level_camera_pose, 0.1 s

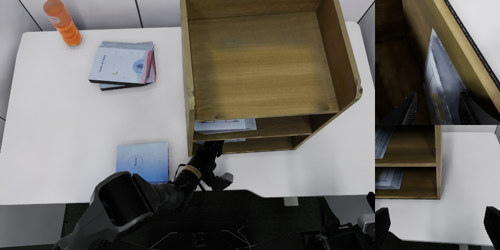R 329 698 66, -9 50 86, 100 2 10, 99. L 71 901 254, 51 42 75, -42 88 -20, 42. Camera 957, -2 95 32, 100 2 0
R582675266491550586600502510099 L518725314551542575458588480042

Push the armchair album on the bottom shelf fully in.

L518725311551544574458588477042
